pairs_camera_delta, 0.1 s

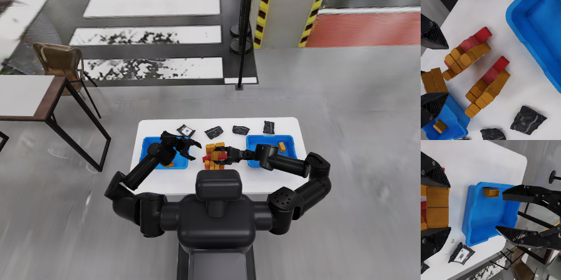R 29 94 1380, -79 5 62, 7 -98 18, 57. L -79 74 1356, 50 32 80, 48 -88 5, 61. Camera 1437, -2 -52 -86

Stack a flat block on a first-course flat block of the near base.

R: position x=-2 y=+11 z=+7 rotation rx=-6.0 ry=+5.6 rz=-3.2 grip=-41 | L: position x=-23 y=+2 z=+7 rotation rx=+5.1 ry=-2.5 rz=+8.4 grip=-1
